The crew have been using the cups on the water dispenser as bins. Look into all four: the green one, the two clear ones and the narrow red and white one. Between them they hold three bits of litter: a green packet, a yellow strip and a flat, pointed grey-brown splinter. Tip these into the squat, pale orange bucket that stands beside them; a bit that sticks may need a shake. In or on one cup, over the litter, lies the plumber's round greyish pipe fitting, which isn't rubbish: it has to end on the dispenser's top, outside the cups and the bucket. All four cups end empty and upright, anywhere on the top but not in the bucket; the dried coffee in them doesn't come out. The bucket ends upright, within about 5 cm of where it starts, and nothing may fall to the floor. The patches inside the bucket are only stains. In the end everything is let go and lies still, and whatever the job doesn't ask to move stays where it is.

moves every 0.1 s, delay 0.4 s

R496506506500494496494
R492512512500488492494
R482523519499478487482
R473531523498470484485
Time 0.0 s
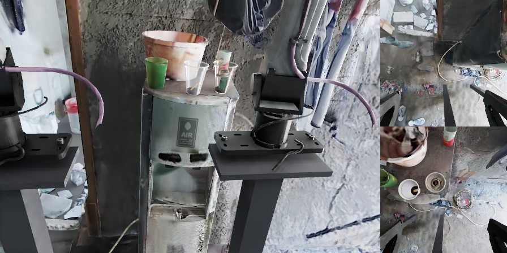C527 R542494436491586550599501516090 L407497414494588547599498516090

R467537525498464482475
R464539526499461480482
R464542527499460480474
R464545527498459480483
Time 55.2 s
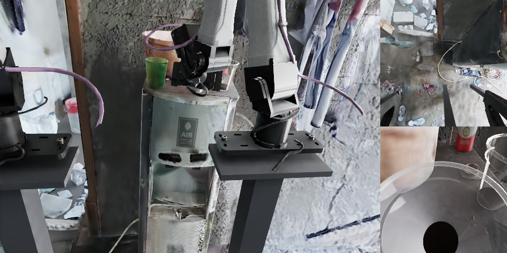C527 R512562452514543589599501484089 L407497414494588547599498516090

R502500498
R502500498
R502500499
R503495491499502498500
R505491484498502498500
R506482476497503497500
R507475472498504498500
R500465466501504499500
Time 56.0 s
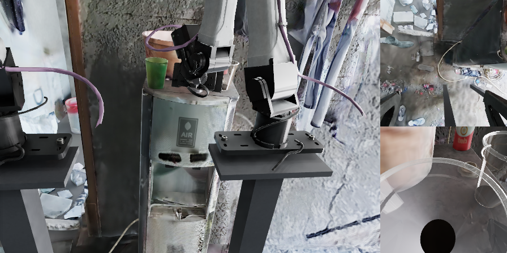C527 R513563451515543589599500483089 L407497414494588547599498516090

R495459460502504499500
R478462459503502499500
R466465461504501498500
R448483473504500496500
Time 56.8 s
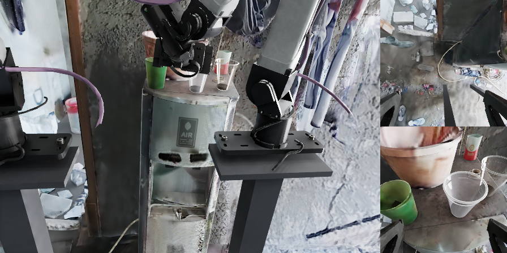C527 R494542431506539592599506491089 L407497414494588547599498516090

R493509526504504501500
R501500519504503501500
R500496512503501501500
R499497505
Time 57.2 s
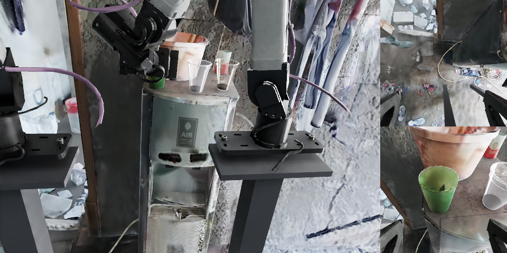C527 R478550433508537592600498492089 L407497414494588547599498516090

R501498504
R502500503
R503500502
R503501502
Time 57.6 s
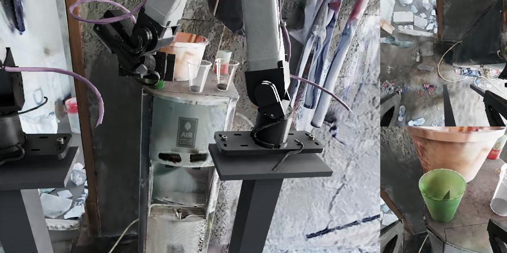C527 R478550437510535593599501489089 L407497414494588547599498516090

R503501502
R503501502
R503501502
R503501502
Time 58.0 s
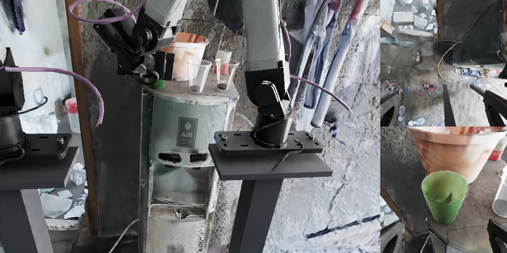C527 R478550437509534593599501490089 L407497414494588547599498516090

R503501502
R503501502
R503501502
R502501501
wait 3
R495503508500499501500
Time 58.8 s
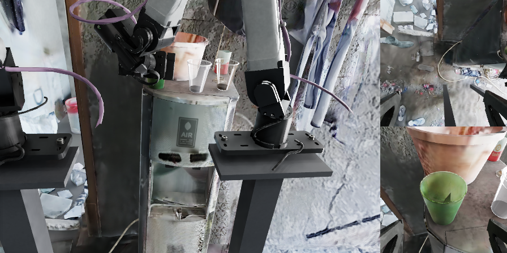C527 R478550438510534593599500490089 L407497414494588547599498516090

R491506516499497502500
R492511528499498502500
R493513536499498502500
R490508531500497503500
R488504528501496504500
R487502525502496505500
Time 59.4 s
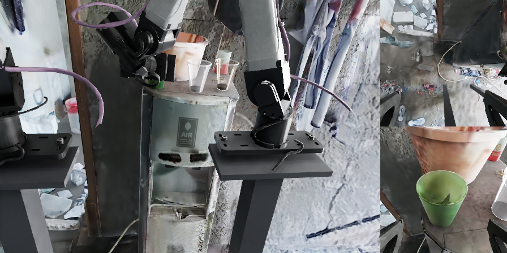C527 R479553441511535593599498489089 L407497414494588547599498516090

R487501524502497505500
R489502522501497504500
R489498515501497504484
R488495509501497504484
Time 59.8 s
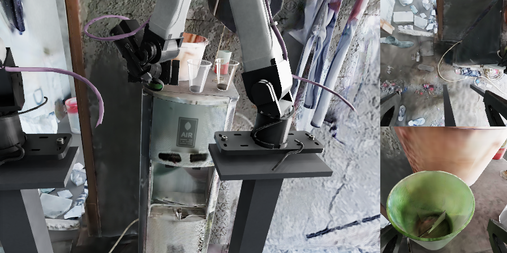C527 R481559450513536592599496488089 L407497414494588547599498516090

R488494506501497504474
R489495505501497504482
R491496505501498504491
R492497504501498503500
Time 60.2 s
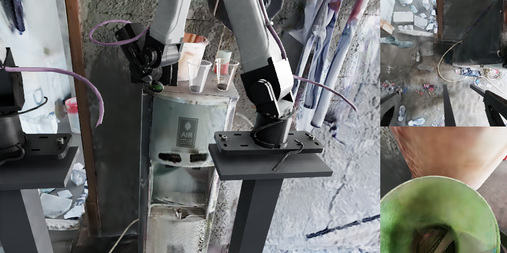C527 R481560455513536592599496488074 L407497414494588547599498516090

R493489503
R493481501500498502500
R493468501500498503506
R493455502500499504500
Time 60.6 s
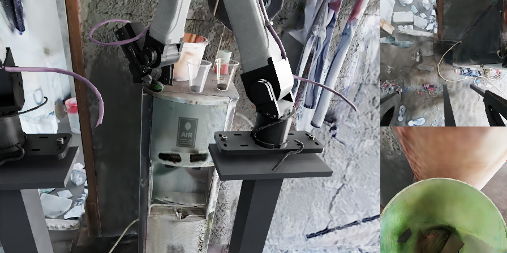C527 R481560455512536593599497489061 L407497414494588547599498516090

R493454503502499505500
R494462504503500504500
R496477503502500503500
R496486502
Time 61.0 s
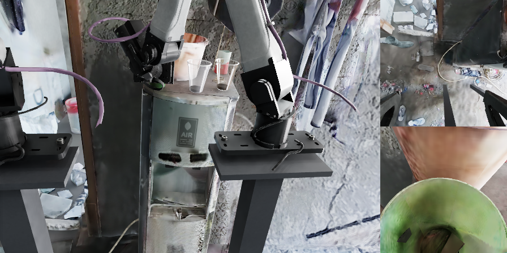C527 R481556455512537592599495489061 L407497414494588547599498516090

R495485503502500503500
R495484504502500504500
R494483504502500504500
R494483504503500504500
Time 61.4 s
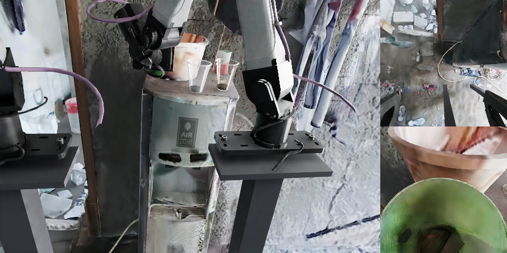C527 R481551455512536593599496489061 L407497414494588547599498516090

R494483504503500505500
R493482504503500505500
R493482504503500505500
R494482504503500505500
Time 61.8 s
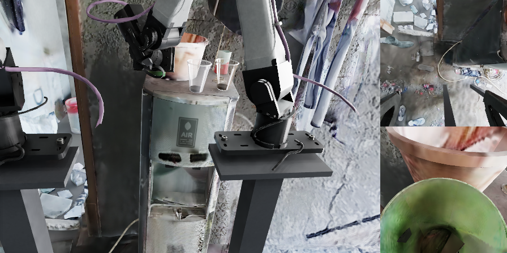C527 R481551455512537592599495489061 L407497414494588547599498516090

R494482504503500505500
R494482504503500505500
R493482504503500505500
R494482504503500505500
R494483504503500505500
R495486503503500504500
R495487503502500504500
R495487503502500504500
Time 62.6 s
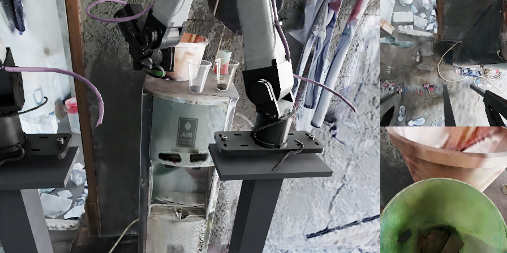C527 R481550455512536592599495489061 L407497414494588547599498516090

R495487503502500504500
R495487503502500504500
R495487503502500504500
R496488503502500504500
R497491502502500503500
R497493502
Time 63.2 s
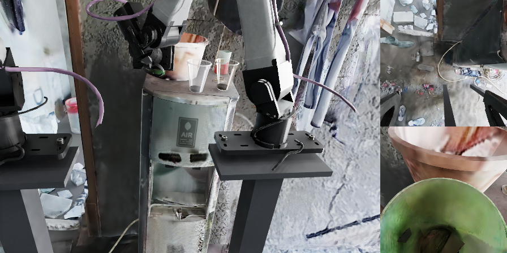C527 R481549455512536592599496489061 L407497414494588547599498516090

R497493502
R495490501498499506500
R492487500494497510500
R486473502490495519500
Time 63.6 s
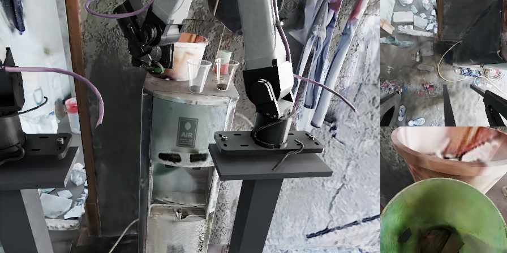C527 R480548455511536593599497489061 L407497414494588547599498516090

R481461503487494525500
R478454507483493532500
R477454509479492535500
R479466513475493536500
R480477514472492535500
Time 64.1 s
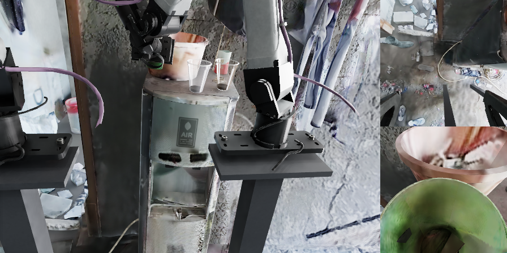C527 R478541457504542591599509491061 L407497414494588547599498516090

R480492515469493535500
R480501516468493535500
R480508516467494536500
R480513515466494536500
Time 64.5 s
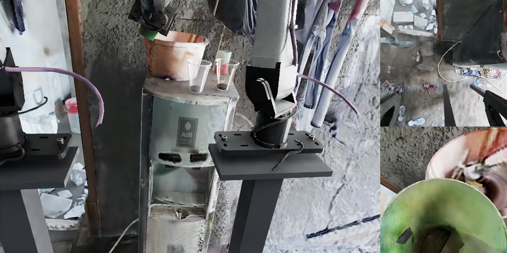C527 R474525464486551585592539491061 L407497414494588547599498516090

R481512513465495537500
R481506513466495538500
R482502510466496539500
R484501508466496538500
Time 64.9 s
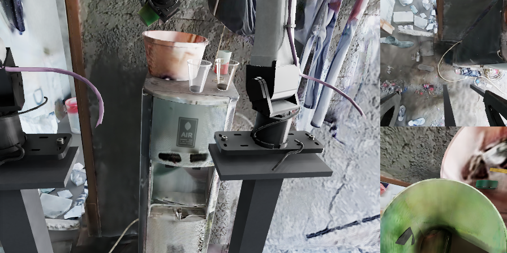C527 R473521474463562569570568477061 L407497414494588547599498516090

R485499506466496538500
R486496505466496538500
R489490505466496537500
R491484505467496537500
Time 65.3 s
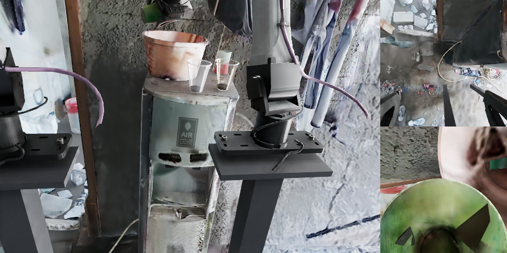C527 R472523482441562552542578454061 L407497414494588547599498516090

R493480505470496534500
R494479503472495532500
R494480500478494525500
R494481496483494519500
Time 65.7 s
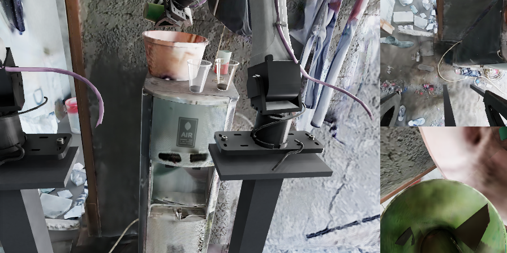C527 R473522487422551537514570430061 L407497414494588547599498516090

R494485495489494513500
R493490495494494509500
R494495496497495506500
R495498498498496505500
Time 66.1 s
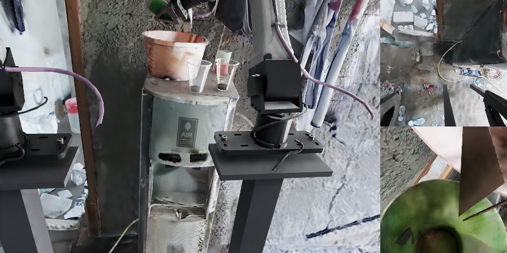C527 R474518489413539528498556417061 L407497414494588547599498516090

R495499498499496504500
R496500499499496504500
R496500498500496504500
R496500499500496503500
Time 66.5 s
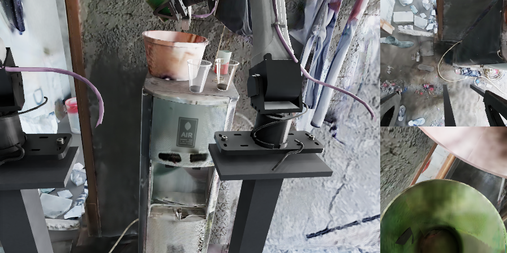C527 R473515488410535525496550413061 L407497414494588547599498516090

R496501499500496503500
R496501498499496503500
R496501498499496503500
R496501498499496503500
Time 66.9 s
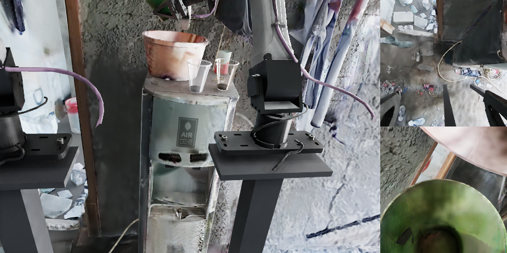C527 R473515488409534525495550413061 L407497414494588547599498516090

R496501498499496503500
R496501498499496503500
R497501499500497503500
R498501500
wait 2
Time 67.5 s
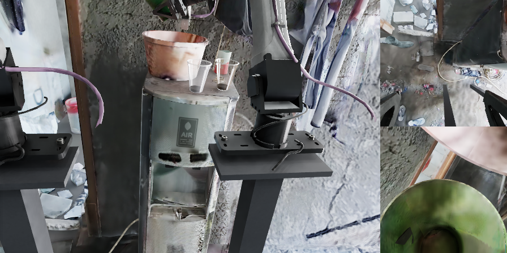C527 R472515488409534523496549413061 L407497414494588547599498516090

hold
hold
hold
R500502500
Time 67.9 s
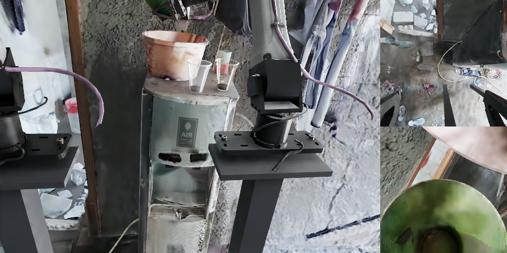C527 R472515488408532522497550413061 L407497414494588547599498516090

R500502500
R500502499
R502508496504502491500
R503514492508505482500
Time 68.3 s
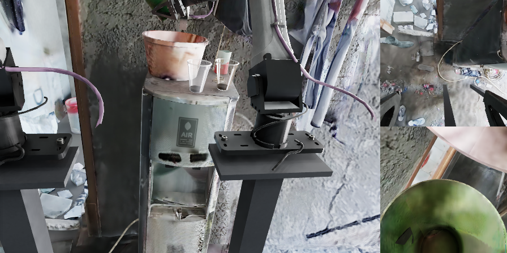C527 R472514488408531522497550414061 L407497414494588547599498516090

R503518485515505471500
R502516476520504463500
R501507468525501457500
R503502466529499453500
R510504468530498451500
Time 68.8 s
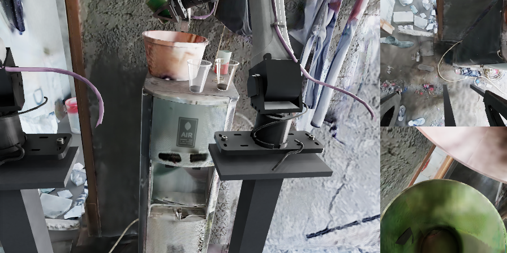C527 R473520488412541526499553415061 L407497414494588547599498516090

R517509470529499449500
R522512472529500449500
R525511474530500449500
R526506477532501450500
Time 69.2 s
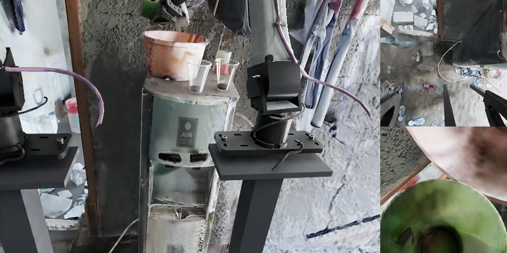C527 R469521478432564537525567431061 L407497414494588547599498516090

R526500481534501452500
R527499483536502453500
R529498485537503454500
R530503488537504454500
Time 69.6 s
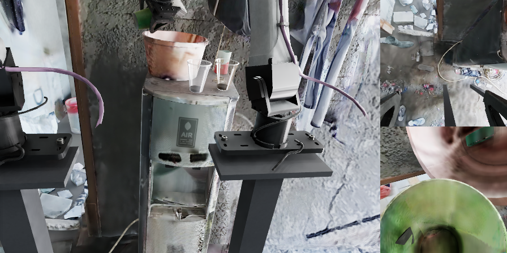C527 R470528468463578551559562449061 L407497414494588547599498516090

R530507491537504454500
R531513496536505457500
R531520499534507458500
R529533502527508463500
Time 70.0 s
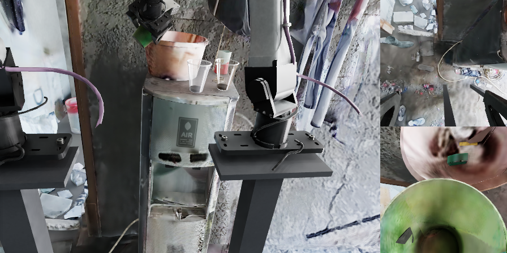C527 R473536459493571570585540467061 L407497414494588547599498516090

R527537502522508469500
R519525503517507481500
R512513502514506490500
R506503501511504495500
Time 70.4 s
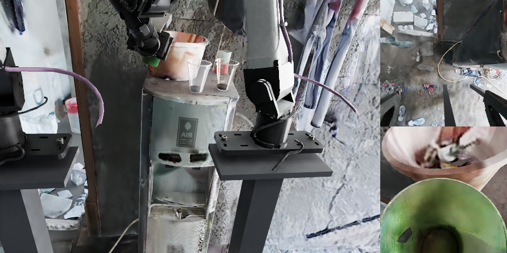C527 R480550456517549585596509475061 L407497414494588547599498516090

R506505498508504496500
R508505495505503495500
R508505493502502494500
R505505495500501496530
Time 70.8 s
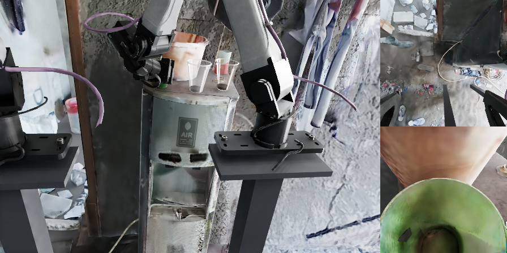C527 R483560457525538589596499473061 L407497414494588547599498516090

R502506497499500498530
R502505497499500499517
R502502497
R504500497
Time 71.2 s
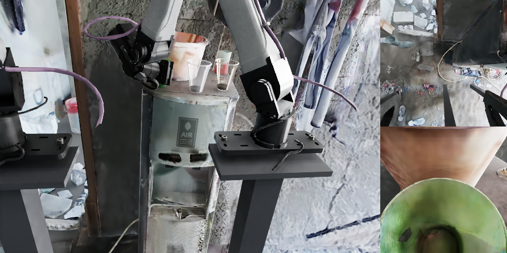C527 R483560458527534590596501471073 L407497414494588547599498516090

R505500496500502497500
R505499497500502497500
R505499497500502497500
R506499497500502497500
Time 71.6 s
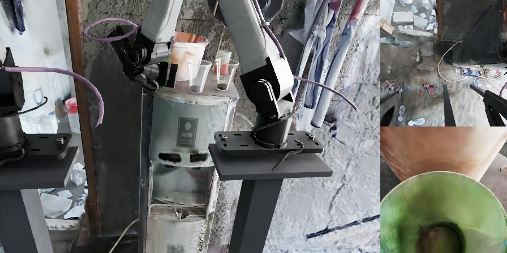C527 R482562458525535590596501473089 L407497414494588547599498516090

R506499497501502497500
R505499496501502497500
R505499496501502497500
R506499497501502497500
R506499497501502497500
R506499497501502497500
R506499496500502497500
R506499496500502496500
R507499497500502496500
R506499497500502497500
R506499497501502497500
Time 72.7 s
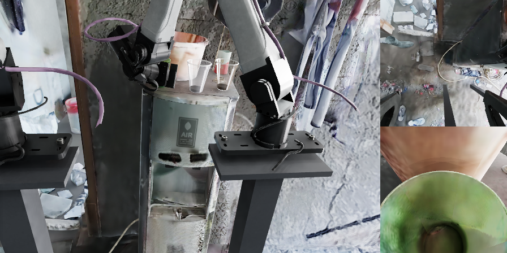C527 R482562458524535590596502473089 L407497414494588547599498516090

R506499497501502497500
R506499497501502497500
R506499497500502497500
R506499497501502497500
R506499497501502497500
R506499497501502497500
R506499497501502497500
R507492490500503496500
R507485483500504496500
R503476473500503497500
R499465468
R494451461502501500500
R492443456503500500500
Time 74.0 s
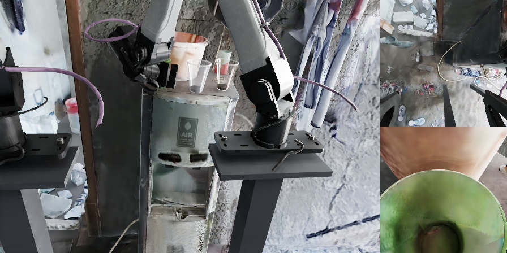C527 R483562456527536589596499472089 L407497414494588547599498516090

R492435464503500501500
R494430475503501502500
R503448491502502500500
R508469500500503498500
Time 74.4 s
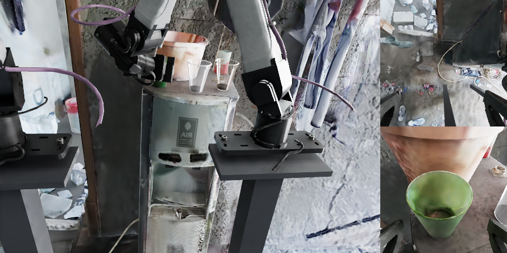C527 R479551445525536590597499474089 L407497414494588547599498516090

R509486503499502496500
R506490506499502497500
R503489509
R502489508
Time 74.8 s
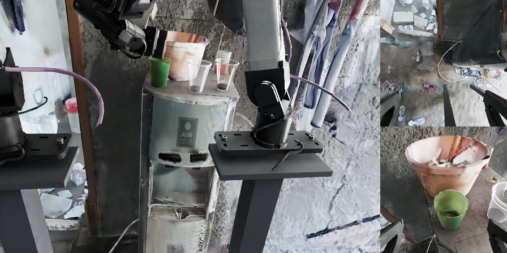C527 R475535440522534591597504475089 L407497414494588547599498516090

R501491505
R499491503
R499492502
R499492502
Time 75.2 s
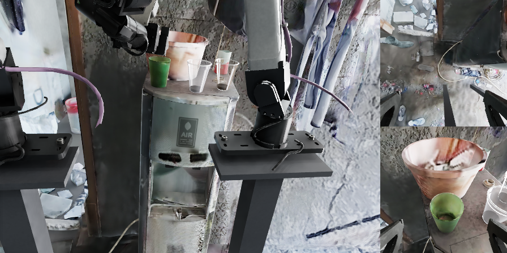C527 R477535441524535591596502473089 L407497414494588547599498516090

R499492503
R499492502
R499491502
R499491502
R499492503
R499492503
R499492502
R499492502
R499492502
R499492502
R499492502
R500492502
R501494502
R502496501
R501496500
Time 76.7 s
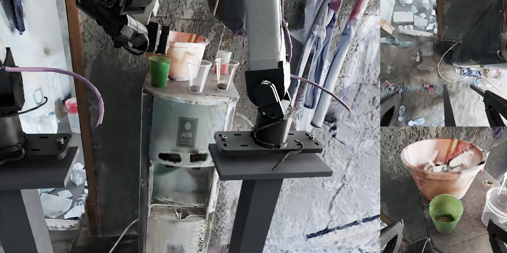C527 R476534442524535591596502474089 L407497414494588547599498516090

R501496500
R501496500
R501496500
R501496500
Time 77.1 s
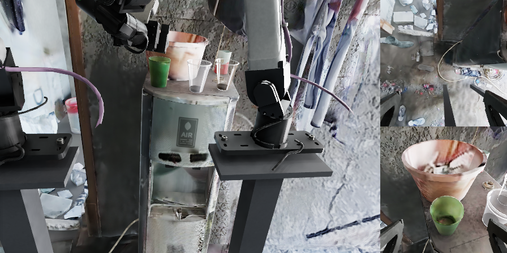C527 R477534442525535591596501473089 L407497414494588547599498516090

R501496500
R501496500
R500496500
R500497500
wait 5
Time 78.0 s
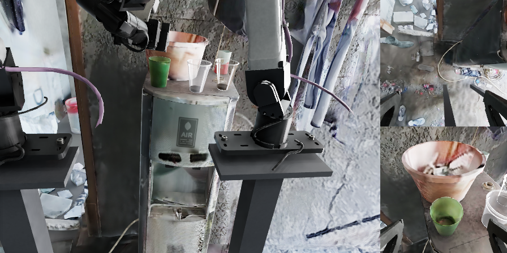C527 R477533442524535591596502473089 L407497414494588547599498516090

hold
hold
hold
hold
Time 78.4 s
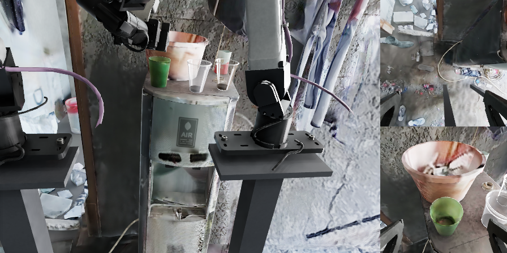C527 R477533442524535591596501473089 L407497414494588547599498516090

done
